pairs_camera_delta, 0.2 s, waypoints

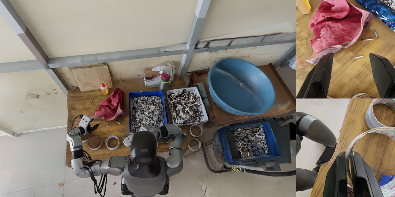R -98 280 1044, -50 62 60, -48 -78 41, 4. L -327 149 1077, 47 -30 83, 81 52 -28, 47. Camera 1166, 2 -48 -88

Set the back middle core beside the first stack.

R: position x=-18 y=+23 z=+22 rotation rx=+2.2 ry=+2.7 rz=-4.5 grip=-4 | L: position x=+0 y=+0 z=+0 rotation rx=+0.0 ry=+0.1 rz=+0.0 grip=+1
